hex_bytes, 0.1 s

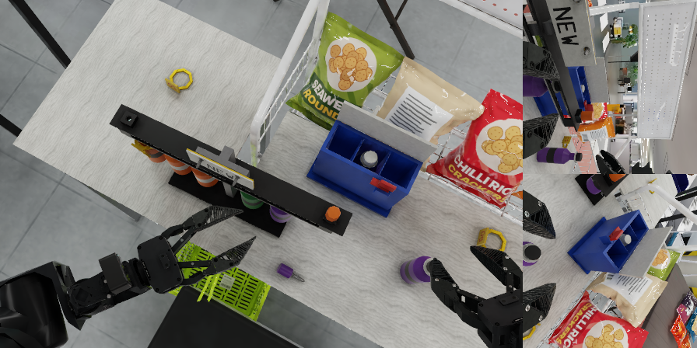R 302 766 78, -20 71 68, 96 -1 29, 61. L -27 767 124, 90 4 44, 44 1 -90, 46. Camera 975, 0 96 26, 100 0 0

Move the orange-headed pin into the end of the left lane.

8008008008008008005688278608F379C8247EC83A
